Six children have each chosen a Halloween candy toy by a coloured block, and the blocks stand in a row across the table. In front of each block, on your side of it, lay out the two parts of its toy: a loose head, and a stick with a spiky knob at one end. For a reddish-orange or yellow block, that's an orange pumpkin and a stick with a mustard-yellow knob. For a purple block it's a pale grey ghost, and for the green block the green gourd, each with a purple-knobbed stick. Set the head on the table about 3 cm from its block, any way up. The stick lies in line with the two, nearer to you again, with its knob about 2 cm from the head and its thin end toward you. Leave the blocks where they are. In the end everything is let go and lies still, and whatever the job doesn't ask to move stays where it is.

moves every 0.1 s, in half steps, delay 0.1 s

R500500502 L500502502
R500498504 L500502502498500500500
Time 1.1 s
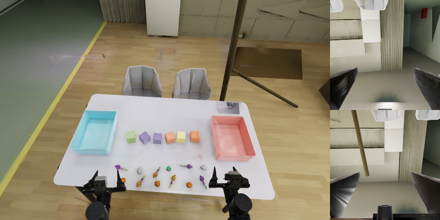C550 R570703328497517599400498497084 L439697326491509599400496491084

R500490514 L499512508490502501500
R499482524 L499518512482504502500
R499470540 L501534522472506501493
R500464552508500499500 L499548528466508502493
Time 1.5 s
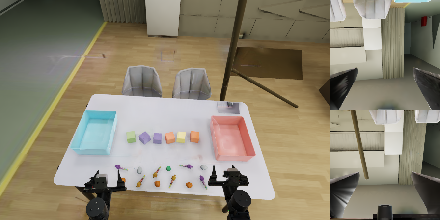C550 R570703332497520598400498497084 L439702327492520598400495493083

R500464564508500501500 L498576534460510503491
R500466568510500501500 L501588538458514503494
R500474570508500501500 L501608540456516503492
R498480569508500501500 L499618542458516503494
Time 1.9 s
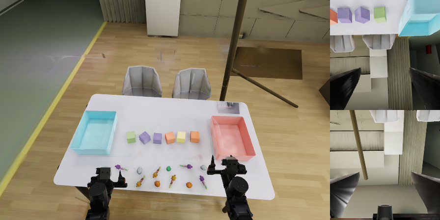C550 R570700343497519598400498497084 L439720332498549587400494501072

R498490569506500501500 L499640542458516503492
R498496569506500501500 L497652543460516503494
R500504564 L497658541462516503492
R499508561 L499658538466514502495
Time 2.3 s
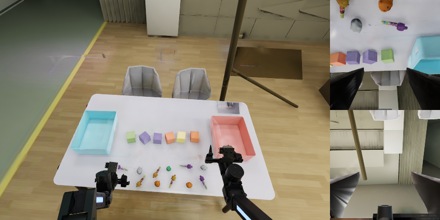C550 R570700357497518598400498497084 L439750337505575566401496512062

R499510546 L499632528472512501495
R500508536 L502608516478510501500
R500504520 L503564506486508500500
R501502510 L503538496490506499500
